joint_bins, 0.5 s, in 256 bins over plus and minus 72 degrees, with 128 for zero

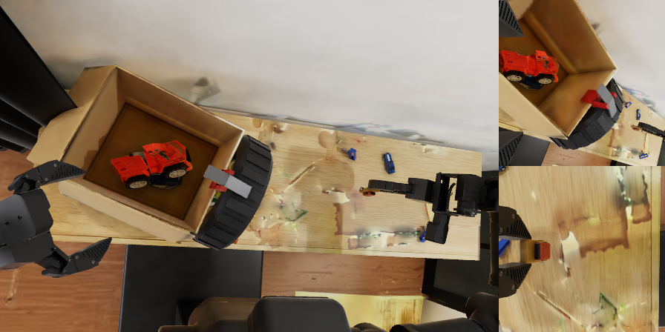R joints -91 -87 90 -84 22 -84 53, 346 -408 132, 9 28 -96, 9 95 28, 30. L joints -74 123 -31 -133 77 51 -73, 249 302 394, 28 -57 -77, -90 -44 0, 108. Camera 277 230 1019, 9 -27 -96, 8 -96 28

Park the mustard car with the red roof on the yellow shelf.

135 121 142 114 66 163 153 0 128 128 128 128 128 128 128 254
